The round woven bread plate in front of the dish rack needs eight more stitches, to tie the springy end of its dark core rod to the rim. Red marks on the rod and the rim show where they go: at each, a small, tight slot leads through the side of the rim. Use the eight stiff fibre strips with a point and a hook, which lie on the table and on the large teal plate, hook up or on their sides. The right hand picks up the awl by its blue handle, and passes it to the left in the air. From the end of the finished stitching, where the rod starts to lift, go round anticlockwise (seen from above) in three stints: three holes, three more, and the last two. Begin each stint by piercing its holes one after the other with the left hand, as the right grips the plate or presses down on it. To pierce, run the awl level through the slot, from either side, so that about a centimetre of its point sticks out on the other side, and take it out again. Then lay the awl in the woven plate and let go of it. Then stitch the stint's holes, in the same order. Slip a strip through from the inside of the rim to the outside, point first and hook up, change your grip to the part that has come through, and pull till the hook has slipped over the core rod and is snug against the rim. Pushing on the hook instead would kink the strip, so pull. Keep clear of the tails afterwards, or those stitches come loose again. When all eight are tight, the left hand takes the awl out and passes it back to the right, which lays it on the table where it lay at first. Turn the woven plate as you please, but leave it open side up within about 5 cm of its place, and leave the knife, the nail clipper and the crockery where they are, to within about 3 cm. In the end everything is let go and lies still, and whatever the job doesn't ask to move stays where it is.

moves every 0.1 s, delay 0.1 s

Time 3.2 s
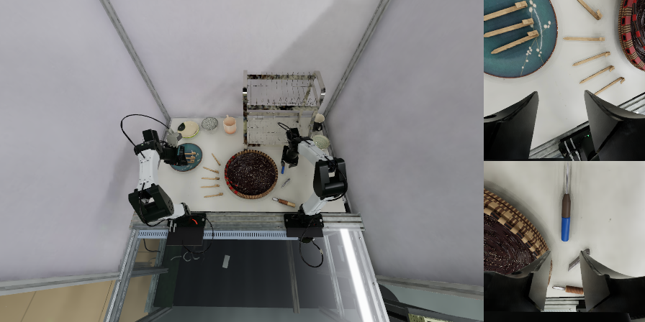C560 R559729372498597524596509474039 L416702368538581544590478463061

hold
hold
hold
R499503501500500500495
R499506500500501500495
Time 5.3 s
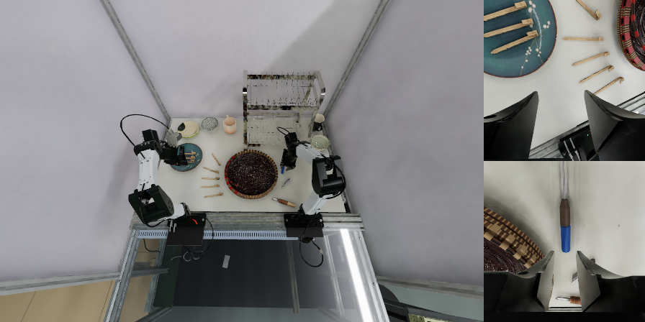C560 R558737371498597524594510468030 L416701368538581544590478463061

R499517497
R499517497
R499517497
R499515496
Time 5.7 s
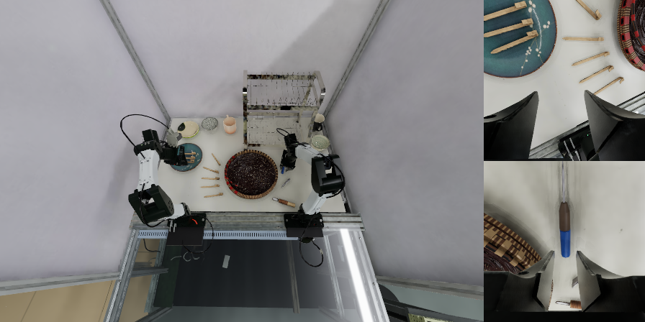C560 R558740372497597524594510468030 L416701368538581544590478463061

R499516496
R499517496
R499516496
R499517495
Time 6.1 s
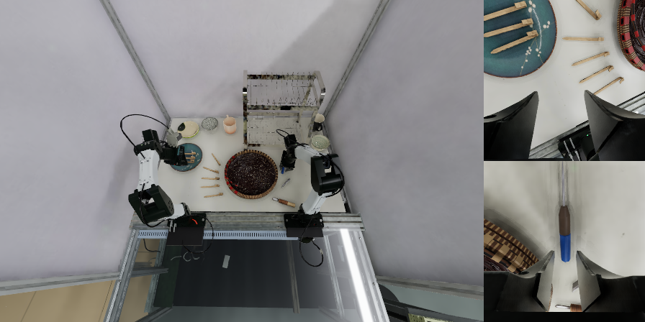C560 R558742372497597524594510468030 L416701368538581544590478463061

R499517495
R499515496
R499517495
R499517495
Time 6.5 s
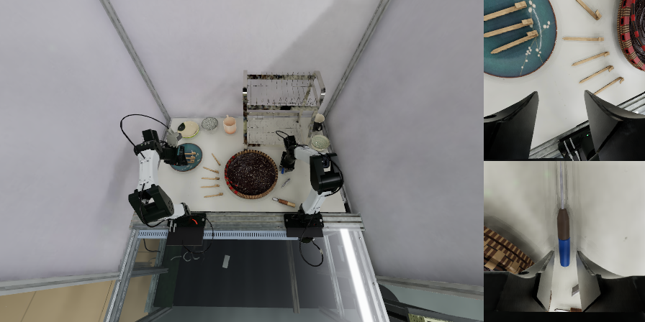C560 R558744372498597524594510468030 L416701368538581544590478463061

R499516495
R500500500500500500500
hold
R500499500
hold
R498499497
R497499494
R496499492
R497501492
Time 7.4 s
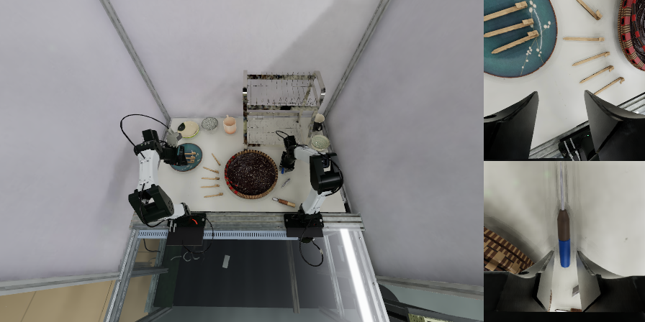C560 R558744372498597524594510468030 L416701368538581545590478463061

R497503492
R497503492
R497503492
R498503493
